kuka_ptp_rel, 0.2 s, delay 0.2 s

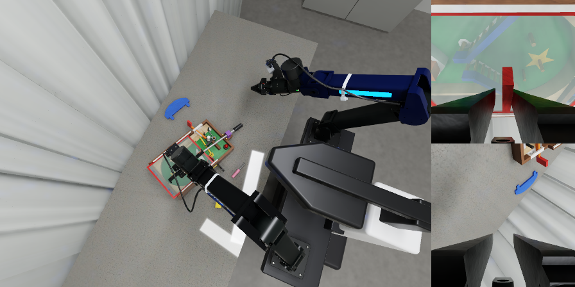R joints -11 63 30 -5 -6 45, 327 -284 217, 77 1 -64, 51 59 62, 28. L joints -19 126 83 -15 -4 8, 495 97 104, 50 -10 -86, 40 91 12, 18. Camera 303 190 962, 11 -26 -96, -92 -39 0

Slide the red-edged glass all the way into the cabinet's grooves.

R: GRIP(27.7)
L: PTP_REL {A1 -0.92, A2 -0.06, A3 -0.27, A4 0.15, A5 -0.45, A6 -0.77}
L: GRIP(16.6)
